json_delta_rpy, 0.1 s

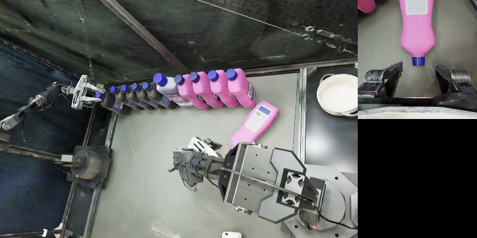R 110 -206 68, 26 -18 -95, -59 -81 -1, 54. L 288 329 198, -6 -93 -37, -100 6 1, 25. Camera 0 -500 823, 24 54 -81, 16 -84 -51

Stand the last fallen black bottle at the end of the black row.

{"right": {"position": {"x": -0.6, "y": -0.2, "z": -0.5}, "rotation": {"roll": -0.3, "pitch": -0.1, "yaw": 0.3}, "grip": 1.00}, "left": {"position": {"x": 1.2, "y": -0.3, "z": -0.3}, "rotation": {"roll": 0.1, "pitch": -0.2, "yaw": 0.1}, "grip": 0.00}}
